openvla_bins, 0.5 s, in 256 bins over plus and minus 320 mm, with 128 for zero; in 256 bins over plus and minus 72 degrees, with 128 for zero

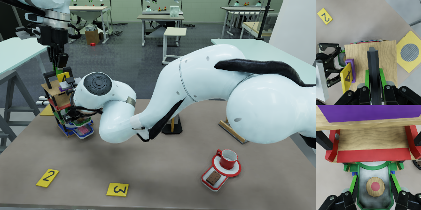R -327 48 746, -51 30 81, 69 -41 59, 64. L -389 -127 699, -19 90 40, -72 -41 57, 19. Camera 563, 1 -83 -57

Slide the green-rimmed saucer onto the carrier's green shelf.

127 128 129 128 128 128 84 128 128 128 128 128 128 1
